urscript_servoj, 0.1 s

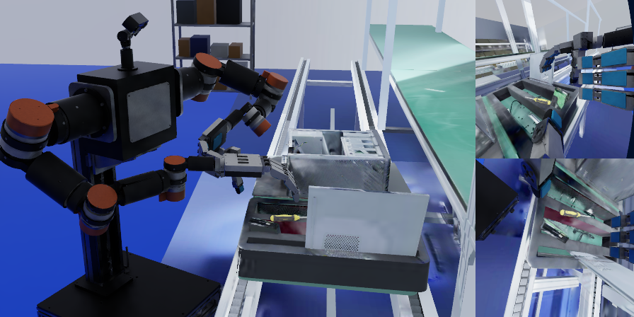R joints 149 -100 12 64 -28 -36 -94, 586 -5 233, -3 11 -99, -100 0 2, 141, tips -102 -34 150, -164 -201 127, -134 -218 125, -104 -235 124. L joints -152 -63 -9 103 -109 -26 -61, 431 105 255, 94 -4 -35, 4 -97 23, 54, tips -102 61 138, -108 129 141, -80 144 139, -50 153 133. Torso joints 515. Base. Head 26 43. Camera 1352 -1412 935, -48 81 -34, 86 51 0
servoj([2.5970, -1.7370, 0.2154, 1.1133, -0.4966, -0.6294, -1.6383]) # right
rq_move(2) # right
set_thumb([-0.102, -0.034, 0.150]) # right
set_index([-0.164, -0.201, 0.127]) # right
set_middle([-0.134, -0.218, 0.125]) # right
set_ring([-0.104, -0.235, 0.124]) # right
servoj([-2.6550, -1.0923, -0.1571, 1.8049, -1.8983, -0.4594, -1.0671]) # left
rq_move(160) # left
set_thumb([-0.102, 0.061, 0.138]) # left
set_index([-0.108, 0.129, 0.141]) # left
set_middle([-0.080, 0.144, 0.139]) # left
set_ring([-0.050, 0.153, 0.133]) # left
set_torso([0.515])
set_base([0.000, 0.000, 0.0000])
set_head([0.4479, 0.7473])

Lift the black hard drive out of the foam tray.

servoj([2.5618, -1.7430, 0.2328, 1.0835, -0.5659, -0.6217, -1.5832]) # right
rq_move(1) # right
set_index([-0.164, -0.200, 0.127]) # right
set_ring([-0.105, -0.236, 0.123]) # right
rq_move(161) # left
set_thumb([-0.101, 0.061, 0.138]) # left
set_middle([-0.080, 0.143, 0.139]) # left
set_ring([-0.049, 0.153, 0.132]) # left
set_base([0.000, 0.000, -0.0002])
